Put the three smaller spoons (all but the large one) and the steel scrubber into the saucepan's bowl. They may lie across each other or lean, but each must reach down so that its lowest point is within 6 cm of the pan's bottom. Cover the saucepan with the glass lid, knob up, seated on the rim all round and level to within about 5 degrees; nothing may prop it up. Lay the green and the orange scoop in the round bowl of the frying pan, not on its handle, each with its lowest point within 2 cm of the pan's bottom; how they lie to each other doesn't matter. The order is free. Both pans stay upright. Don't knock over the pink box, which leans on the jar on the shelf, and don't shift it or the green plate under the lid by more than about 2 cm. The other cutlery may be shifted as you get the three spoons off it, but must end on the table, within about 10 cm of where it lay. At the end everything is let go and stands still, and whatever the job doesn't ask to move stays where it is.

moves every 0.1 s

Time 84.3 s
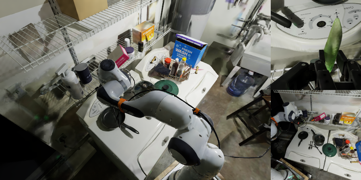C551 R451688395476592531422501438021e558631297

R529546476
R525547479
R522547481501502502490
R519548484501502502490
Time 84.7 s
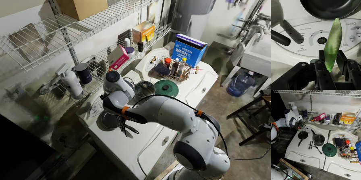C551 R455702390477592530422501437021e561629294

R516547487502503503490
R514547489502503503490
R512547490502503502490
R511547492502503502490
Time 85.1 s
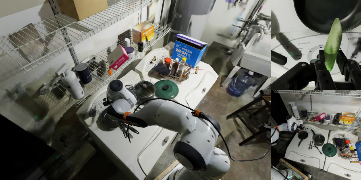C551 R457717387476593529422500437021e561629294

R508548495503503502490
R507549497503503502490
R506550497503502501490
R506550496503502501490
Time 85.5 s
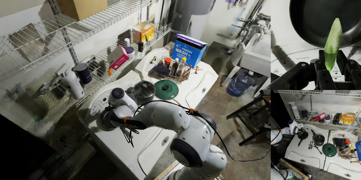C551 R458731386476593529422500437021e559631297

R505549496503502501490
R504549496503502502490
R504546496503502502490
R503542496503502502490
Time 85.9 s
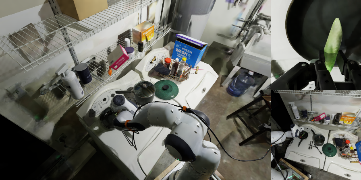C551 R459746386477593530422501438021e555633302

R502537495502502502490
R501530495502501502490
R501519495502501503490
R501515496502501503490
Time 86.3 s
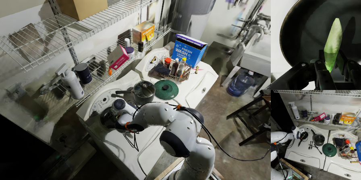C551 R459755386477593530422501438021e552636306

R501513495502501502490
R502512495502501502490
R501511495502501502490
R501511495502501503490
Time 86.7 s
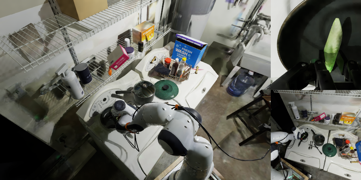C551 R459759386477593530422501438021e550637307

R501510495502501503490
R501510495502501502490
R502509494502501502490
R501506494502501502516
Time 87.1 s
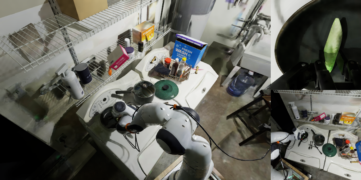C551 R460762386477593530422501438021e549638308

R501502494502501503516
R501501495502501503516
R502501495502501502508
R502501494502501502500
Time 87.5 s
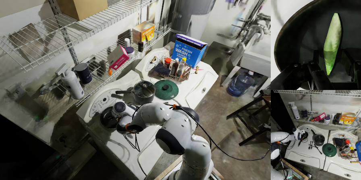C551 R459762386477592531421501438037e548639308

R502500494
R502500494
R502499495
R502498497
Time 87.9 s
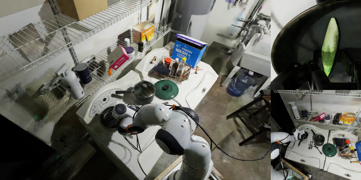C551 R459763385476592532421500439037e548639308

R502496498
R502496499
R502496500
R502498500
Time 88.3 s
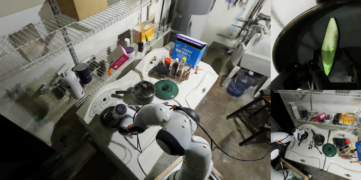C551 R460762385475591532421500439037e549638307

hold
hold
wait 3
R500482501
R500464502
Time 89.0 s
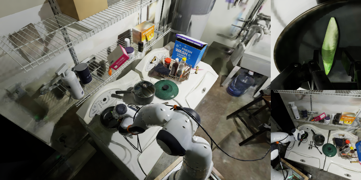C551 R460761385475591533421500439037e550637306

R502443509500504500500
R504429516500507500500
R505424524501510500500
R505425528501511500500
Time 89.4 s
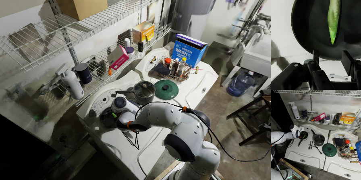C551 R461741391477590537416501445037e556633300

R505428530501512500500
R504431531500514501500
R503432532500514502500
R501433533500514502500
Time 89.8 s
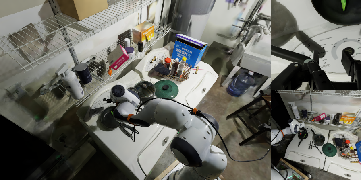C551 R463718400481588544410502456037e560630297

R499434534500514502505
R498434535499513501505
R494435536499513501505
R490435538500513502500
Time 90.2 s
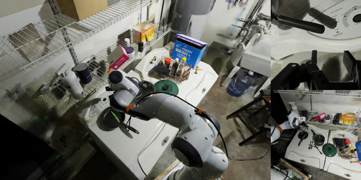C551 R466696410486586549405502469043e561630297

R482439542500514502500
R476443545500515502500
R465450550501517502500
R457458551502518501500
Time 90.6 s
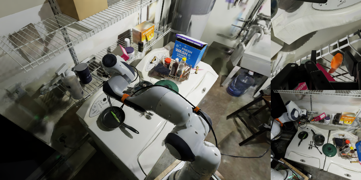C551 R463676421491585552401499484044e555634302

R459474542501514501500
R465490530501508500500
R475500519500504500500
R485504512
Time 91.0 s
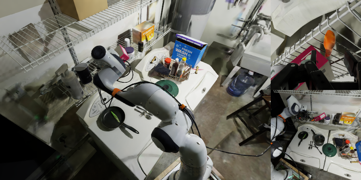C551 R456670428495584555400499493044e544642311

R490504506
R493504503
R493505502
R493504502
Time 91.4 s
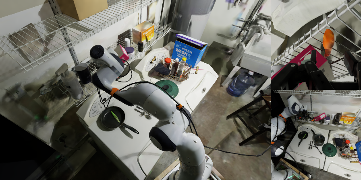C551 R454671429496584554400499494044e542644313

R494502502
R497501501
hold
hold
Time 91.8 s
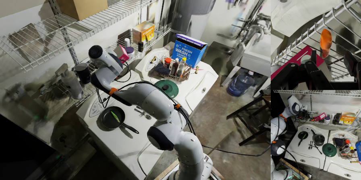C551 R453671430496584554400499494044e541646314

R501499498
R501499498
R501500498
R501500498
R501500498
R501500498
R501500498
R501500498
R500513506
R499526515
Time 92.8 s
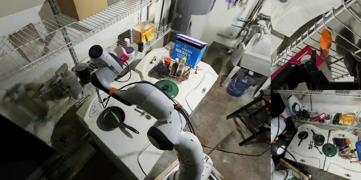C551 R453672430497584554400499495044e541646314

R499527516
R496531521
R493532525502499501500
R492531525503499502500
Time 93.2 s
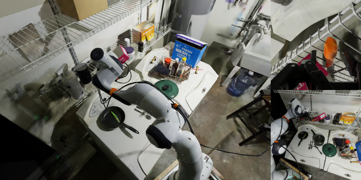C551 R454681434498585552400501495044e540648316

R492530525503499502500
R493523521502499502500
R494516516502499502500
R494508512502499503500
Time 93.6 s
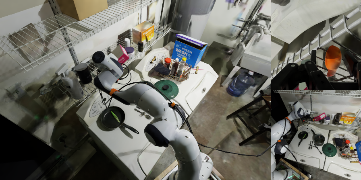C551 R454688438499585553400502495044e538651319

R493503509502499503500
R493501508502499503500
R493501507502499502500
R493501507502499502460
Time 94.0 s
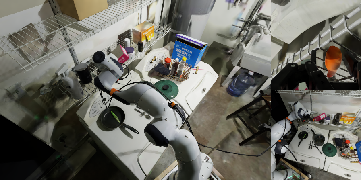C551 R454688438499585553400501495042e538651319

R493501508502499502460
R494501507502499502460
R496502506502499502470
R497502505501500501475
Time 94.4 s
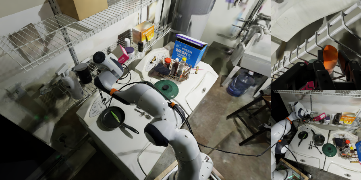C551 R452687440497584554400500495025e538651319

R498502503501500501476
R499502501500500500476
R499502500
R500502500
R500502500
R500502500
R494496493
R488490486
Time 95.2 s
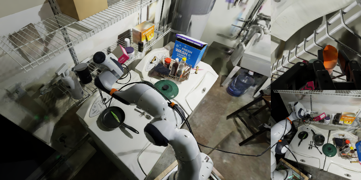C551 R452687440496584554400499494025e538652319

R485482477
R486475470
R492466459
R498459451
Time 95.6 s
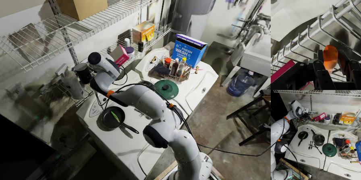C551 R445683433494584554400498492025e537651317

R505466460500503498490
R511475472500503498490
R515487484500503497490
R516495490500504497490
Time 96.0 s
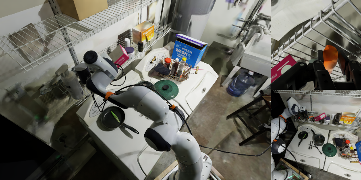C551 R443676426493584554400497491025e538648313

R515497492500504497490
R515496492500503497490
R512494492500502498490
R508494492
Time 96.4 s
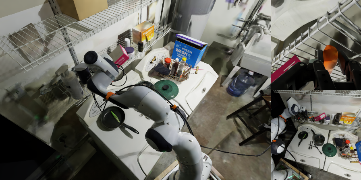C551 R447676426496584554400499494025e539647313

R504496494
R501499496
R499502499
R498502501
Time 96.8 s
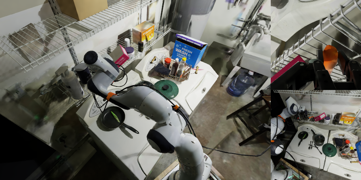C551 R448675424496584554400499494025e540645311

R498501503
R498500503
R498499503
R498499503
R498499503
R498499503
R498499503
R503499489500498500490
R509498475500496500490
R512498469500495500490
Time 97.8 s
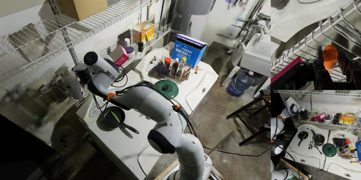C551 R448676422496584554400499493025e541643310

R517499458500493500490
R522501451499492500490
R525505446499491499490
R523506456499492499490
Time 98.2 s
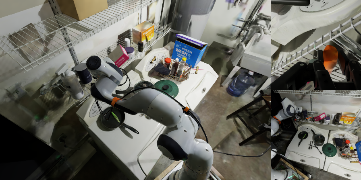C551 R451675411493585553401499488025e550636302

R522511456499491499490
R521516455499490499490
R521520452499489499490
R518517460499490499490
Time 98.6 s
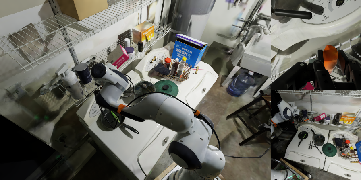C551 R455678400490585551402500481025e558630294

R518521461499489499490
R516526462499489500490
R515532460499488500490
R513527467499490500490
